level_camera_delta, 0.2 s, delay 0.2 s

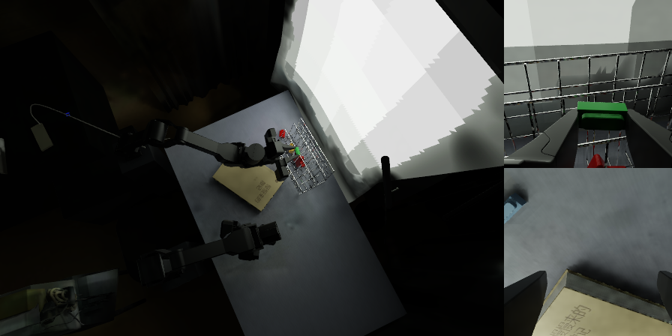R -14 1100 83, 4 95 30, -99 0 12, 68. L 149 1042 350, 95 21 24, 25 0 -97, 23. Camera 1193, -1 96 27, 100 1 0

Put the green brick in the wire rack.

R500500500500500500501 L509503505500499499477
